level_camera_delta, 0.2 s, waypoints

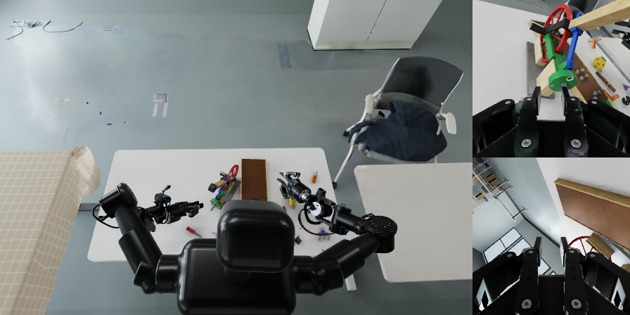R 229 1090 597, -45 44 78, -32 73 -60, 28. L -152 1148 482, 74 46 49, 68 -53 -52, 30. Camera 1267, 1 84 54, 100 -2 0

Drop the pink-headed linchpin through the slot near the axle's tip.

R550502517499507493501 L498518472518522507501
